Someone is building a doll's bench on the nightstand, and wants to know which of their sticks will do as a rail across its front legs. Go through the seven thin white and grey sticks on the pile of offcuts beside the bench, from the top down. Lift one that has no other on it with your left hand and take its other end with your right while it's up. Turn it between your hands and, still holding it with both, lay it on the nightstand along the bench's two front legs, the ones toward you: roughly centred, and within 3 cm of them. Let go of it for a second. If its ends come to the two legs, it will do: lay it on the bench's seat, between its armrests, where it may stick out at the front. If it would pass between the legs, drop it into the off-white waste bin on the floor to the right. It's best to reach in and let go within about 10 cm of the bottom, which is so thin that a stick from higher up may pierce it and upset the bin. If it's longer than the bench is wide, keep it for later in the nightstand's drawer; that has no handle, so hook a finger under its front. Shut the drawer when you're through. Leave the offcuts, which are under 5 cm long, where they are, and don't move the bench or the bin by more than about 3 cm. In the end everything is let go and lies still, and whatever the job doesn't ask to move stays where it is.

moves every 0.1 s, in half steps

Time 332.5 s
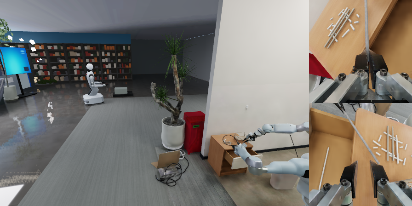C518 R771754647427567512478460589019e893675585 L737766632526551582562556445004e693705485

R489504512508478500500 L502478519507524516497
R492504510504482499500 L504480517508520512497
R498506510502488498500 L501488515504514509497
R498504508504490499500 L501488513502512509497
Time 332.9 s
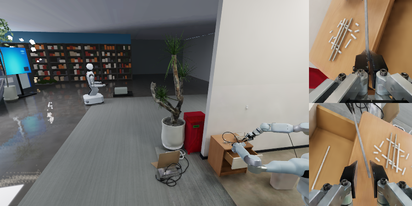C518 R769754648426567503464457583019e887678586 L738763635535552578545564438004e693704489

R497504505504490499500e492522507 L506486511504512509497
R495504503502492498500e492524507 L504486511505510507497
R493500503502492500500 L504488509503508505497
R493500503502490500500 L504488509503508505497
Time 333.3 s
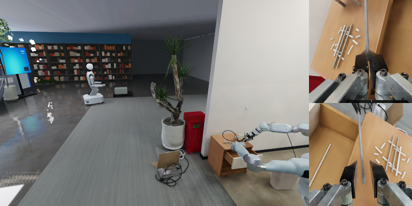C518 R768755649427568500458455579019e885681587 L740762636538552577538567436004e694704491

L503490507502504502497
L499494504
L498494502
L500494502
L500494502
L497494503
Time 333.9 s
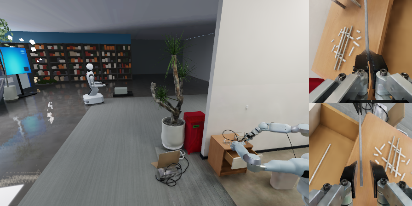C518 R768755649427568499457455578019e884682587 L740761637538552576536568436004e694703492

L500496502
hold
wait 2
R499518506
R495534511
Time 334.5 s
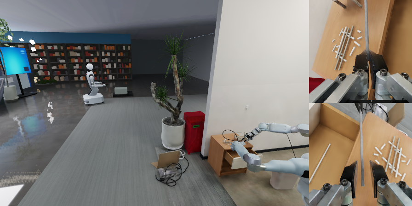C518 R767757650427568499457455578019e883683588 L740761637538552576537568436004e694703492

R495538513
R495530511
R498516510
R501508506e503518503
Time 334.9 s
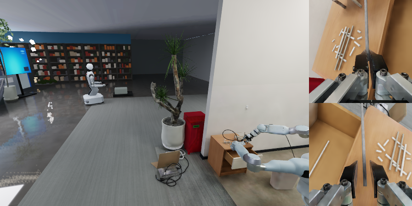C518 R766762651427568499457455578019e881687588 L740761637538552576537568436004e694703492

R502502502502500498481e508514502
R500498502500502502481
R498498500500502502490
hold
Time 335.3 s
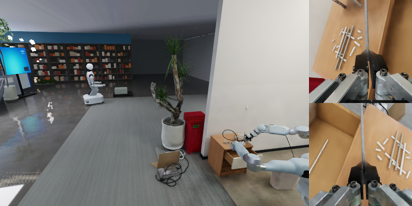C518 R767762652427568499457455578003e882689589 L740761637538552577537568436003e694703492

hold
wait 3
R510502500498504502498 L509500506498506502497
R522504501495508503498 L518500510495512503497
R533504501493514505498 L525498516494514507497
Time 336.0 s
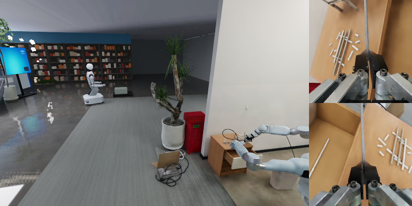C518 R770763652426567501461456581003e887689588 L742761638541554573532566432003e694703496

R537506500492518507498 L529496519494516507497
R551508499490522508498 L542498525492524508497
R560512499488526510498 L550500531488528510497
R564512498487530512498e594522484 L555500537487528512497
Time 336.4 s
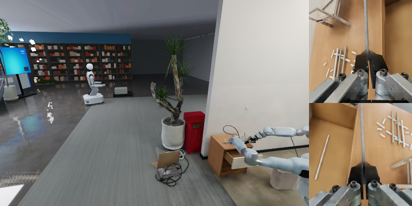C518 R781765652423563510479461590003e901689587 L752761643550562561515563424003e698701509

R562512497487530512498e591526479 L555500537487530512497
R559512494487528512498 L556502535487530512497
R556512496487528512498 L554502536487528512497e555504596
R549514511490522510498 L547508547488522508497e562510593
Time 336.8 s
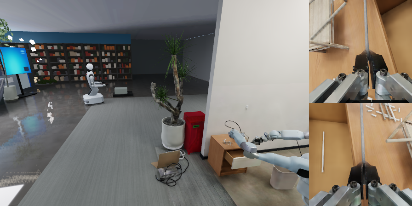C518 R794768652422558521501468595003e917694582 L764761650556571543493556417003e708700528

R541518527492518507498 L541516558491516504497
R525512524495512505498 L523516544495508503497
R513510536e493524505 L511516545
R505512544 L505518550
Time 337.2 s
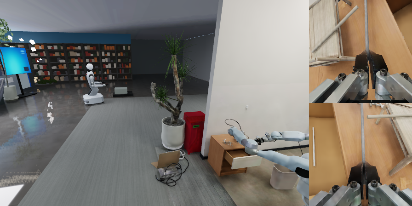C518 R800771659422557525509471595003e919697581 L770763660557573537486553417004e719701542

R502512537 L501518541
R498512520 L497518522
R495516511 L495522513
R497512503498498489498 L496530507498498489497
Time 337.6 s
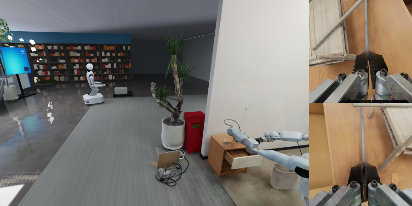C518 R800774664422558525509472595003e916699583 L771767664558573538487554417003e725703547

R500506500498498481498 L495530503498498481497
R498504498501498486498 L494524499499498485497
R498502498500498490498 L496520499498500489497
R499504496499500487498 L498520500499500487497e513532507
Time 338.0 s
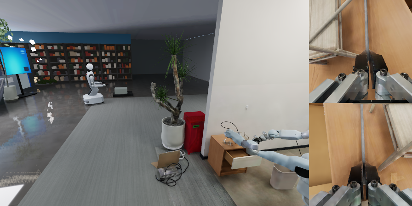C518 R800774664428565524506471596003e913696584 L770770664565566537492554416003e727709548

R498504498499500485498 L498522502499498487497
R498504498501498488498 L498520500499498487497
R498504498501498488498e489496504 L498520500498500489497
R498504498499500487498e487496503 L498520500498500489497
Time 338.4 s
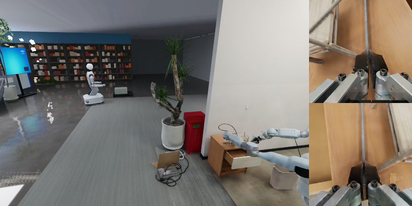C518 R800774664435572524503471596003e910693585 L770773665570561537497555416003e729713549

R498504498499500494498 L498514500499498494497
R498504498 L498510498
R499504496 L500506498
R499504496 L498506498e506508501
